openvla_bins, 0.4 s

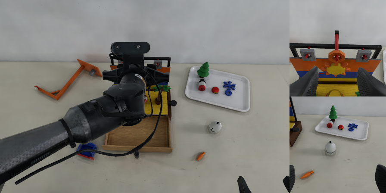R 277 199 411, 1 -56 83, 100 -1 -2, 100. L -18 -81 515, 5 -42 91, 100 4 -3, 50. Camera 628, 0 -58 -81

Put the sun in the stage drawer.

128 128 128 128 128 128 255 128 120 141 128 125 128 131
